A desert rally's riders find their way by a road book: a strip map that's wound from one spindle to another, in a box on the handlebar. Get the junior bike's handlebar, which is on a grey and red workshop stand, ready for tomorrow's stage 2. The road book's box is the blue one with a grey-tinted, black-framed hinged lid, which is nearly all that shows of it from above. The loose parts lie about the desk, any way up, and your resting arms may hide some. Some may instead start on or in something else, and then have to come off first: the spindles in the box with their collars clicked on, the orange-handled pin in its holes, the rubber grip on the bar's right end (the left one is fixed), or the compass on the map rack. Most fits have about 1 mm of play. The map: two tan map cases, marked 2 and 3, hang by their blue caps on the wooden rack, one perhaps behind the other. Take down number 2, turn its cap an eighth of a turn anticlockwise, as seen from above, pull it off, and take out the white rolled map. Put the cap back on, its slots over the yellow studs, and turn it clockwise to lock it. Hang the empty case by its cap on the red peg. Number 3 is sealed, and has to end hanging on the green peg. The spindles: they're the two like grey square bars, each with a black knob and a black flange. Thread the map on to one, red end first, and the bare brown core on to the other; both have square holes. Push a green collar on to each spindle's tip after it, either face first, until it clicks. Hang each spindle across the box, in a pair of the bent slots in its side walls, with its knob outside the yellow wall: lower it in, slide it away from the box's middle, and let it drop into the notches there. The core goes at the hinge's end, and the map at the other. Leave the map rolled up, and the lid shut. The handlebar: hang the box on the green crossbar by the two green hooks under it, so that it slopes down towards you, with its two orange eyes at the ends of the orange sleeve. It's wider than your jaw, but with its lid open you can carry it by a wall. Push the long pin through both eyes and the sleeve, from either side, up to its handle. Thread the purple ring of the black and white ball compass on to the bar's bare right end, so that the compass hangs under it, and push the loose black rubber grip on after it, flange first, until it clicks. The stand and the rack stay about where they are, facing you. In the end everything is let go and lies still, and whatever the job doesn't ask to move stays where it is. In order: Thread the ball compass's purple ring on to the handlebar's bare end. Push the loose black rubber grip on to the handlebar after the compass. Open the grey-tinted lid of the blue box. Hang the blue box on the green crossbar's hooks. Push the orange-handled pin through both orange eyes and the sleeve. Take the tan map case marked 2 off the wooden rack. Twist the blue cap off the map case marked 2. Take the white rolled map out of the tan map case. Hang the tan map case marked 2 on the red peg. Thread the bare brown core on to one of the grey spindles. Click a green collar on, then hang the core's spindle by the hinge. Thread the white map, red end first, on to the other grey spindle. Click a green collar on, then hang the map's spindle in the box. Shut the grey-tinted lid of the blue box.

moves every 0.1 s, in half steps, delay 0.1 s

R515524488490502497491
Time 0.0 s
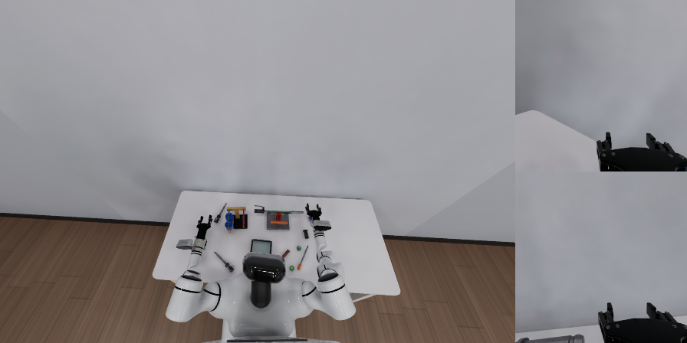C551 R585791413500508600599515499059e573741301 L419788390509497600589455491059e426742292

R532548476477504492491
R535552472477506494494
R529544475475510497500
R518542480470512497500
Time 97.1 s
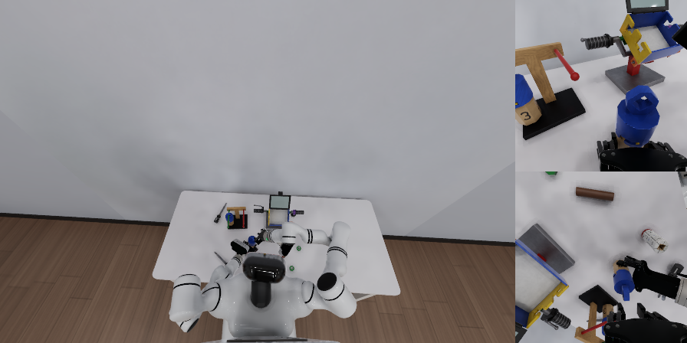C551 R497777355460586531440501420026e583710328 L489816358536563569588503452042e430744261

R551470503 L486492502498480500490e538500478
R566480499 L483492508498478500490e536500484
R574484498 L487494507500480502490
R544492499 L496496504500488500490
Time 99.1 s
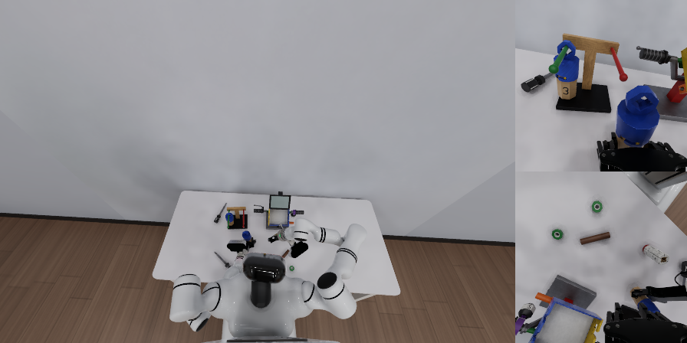C551 R518779353473592526414489450033e593706324 L483813366514561578598480497042e437746263

R521534490480532498500 L497500510501488492490
R523534487480534498500 L500500504e479502530
R523532489482534498500 Le475500533
R521532488480532498500 L492500503
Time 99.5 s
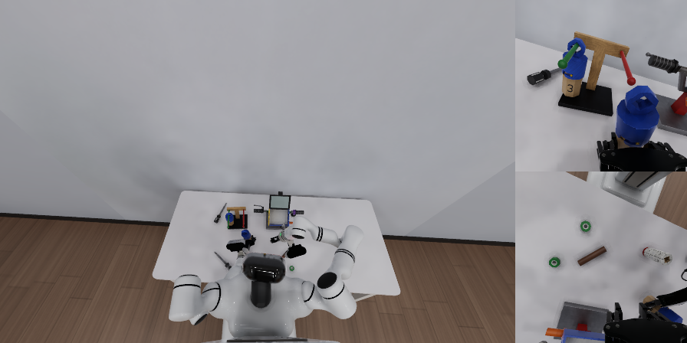C551 R523785351479596519405485474033e591710323 L483813367512559580597474505042e436746268

R521532490480534500500 L494502503
R521532490480534500500 Le484498524
R523534487480534498500e496506498 Le479498532
R521532490482534498500e496504500 L494498503
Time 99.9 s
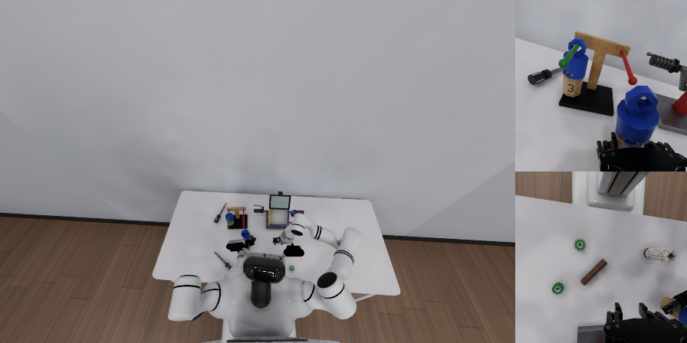C551 R527791350483598510402483500033e590713322 L483813367512559580597475505042e433746271

R521532490482532498500 L496500500
R521532490480532498500
R521532488480534498500 Le482496534
R521532490482534498500 Le480496538
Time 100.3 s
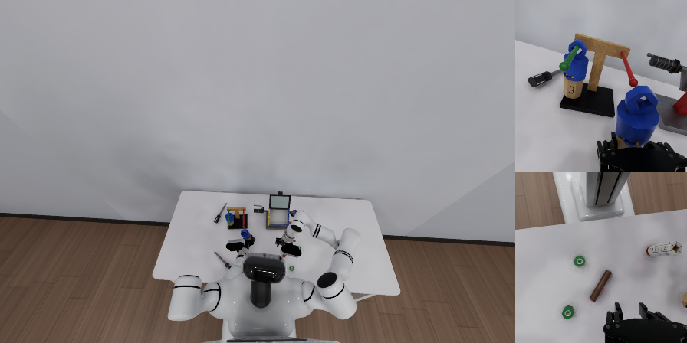C551 R531796348485599502404485523033e590714322 L483813368511559580597475504042e432746273

R523532487480534500500 L495496507
R523532487480534500500
R513522491488520499500
R509518491490518499500 Le487496532
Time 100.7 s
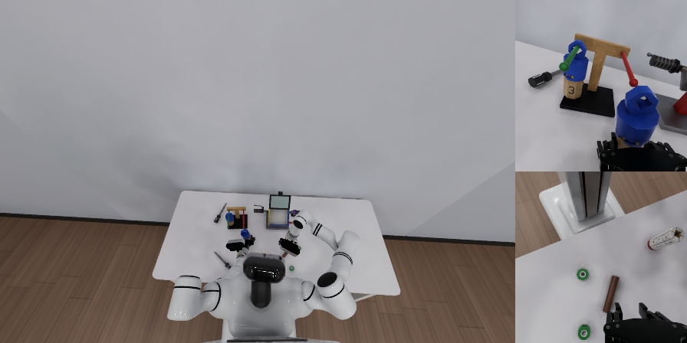C551 R536803346485599492413491548033e589717320 L482813368511559580597476504042e430746277

R509520493488522499500 Le488494534
R513520493488522499500 L498498504
R505512493492512499500
R506510495494510499500
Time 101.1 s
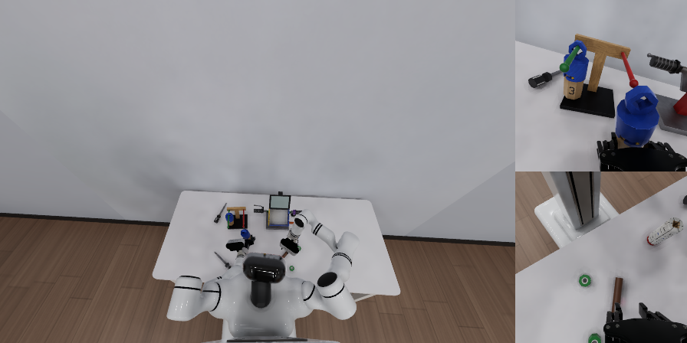C551 R538806345484598487420495560033e589718320 L482813368511559580597476504042e428745280

R506512495492512501500
R507514493492514501500 Le493496525
R507514493492514499500 Le493494525
R507512493492514499500 L496498504
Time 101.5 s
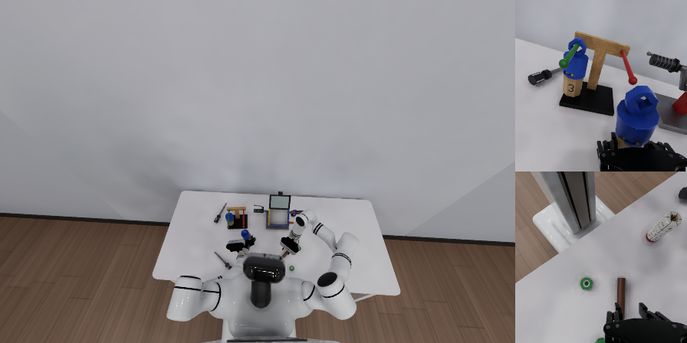C551 R539808345483597485424497565033e588719320 L483813367512560579597475505042e428745282

R504508496494508499500
R502504496
hold
hold
